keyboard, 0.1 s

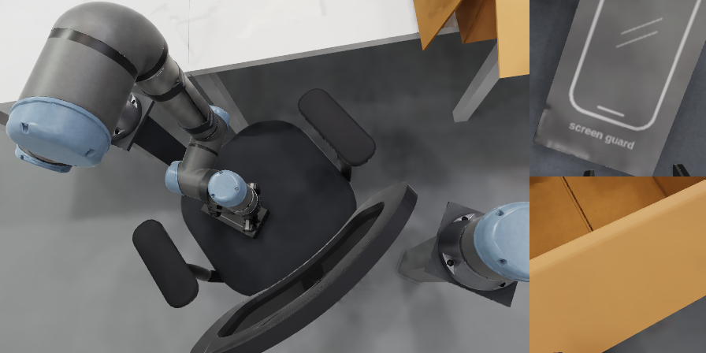R 479 420 375, 20 89 40, 91 -2 -42, 88. L -244 1034 197, -1 100 1, 11 -1 99, 52. Camera 833, -20 94 28, 98 21 0

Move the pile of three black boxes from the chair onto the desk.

L> d2 f1 s6 e3
